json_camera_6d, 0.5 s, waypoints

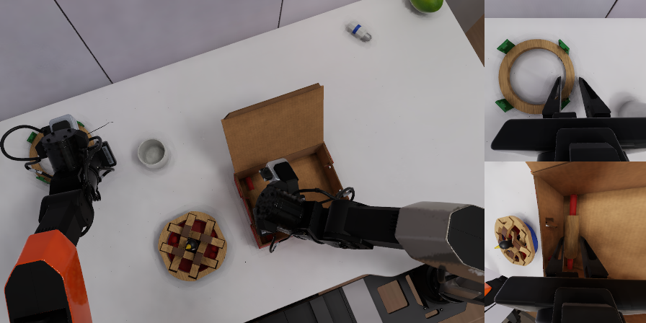R 41 96 820, -44 -3 90, 88 -23 42, 28. L -321 -31 861, -22 -41 88, 94 -33 8, 32. Camera 843, 0 -26 -97
{"right": {"position": [0.041, 0.096, 0.820], "rotation": [-0.190, -0.974, -0.126, 0.880, -0.225, 0.418], "gripper": 0.028}, "left": {"position": [-0.321, -0.031, 0.861], "rotation": [-0.260, -0.849, -0.460, 0.940, -0.332, 0.081], "gripper": 0.032}}

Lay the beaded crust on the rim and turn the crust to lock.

{"right": {"position": [0.041, 0.096, 0.820], "rotation": [-0.189, -0.974, -0.126, 0.880, -0.225, 0.418], "gripper": 0.027}, "left": {"position": [-0.323, -0.034, 0.867], "rotation": [-0.256, -0.847, -0.466, 0.940, -0.330, 0.082], "gripper": 0.000}}
